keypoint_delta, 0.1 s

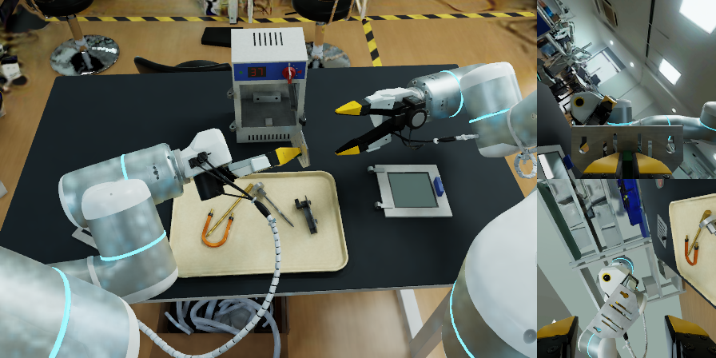R 145 639 622, -93 -5 -36, 7 95 -31, 79. L 50 613 545, 94 -11 31, 10 -80 -59, 8. Camera 857, 1 79 62, 100 -1 0

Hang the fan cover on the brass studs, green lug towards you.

R500500500500496502500504499 L515488492493478502503469483
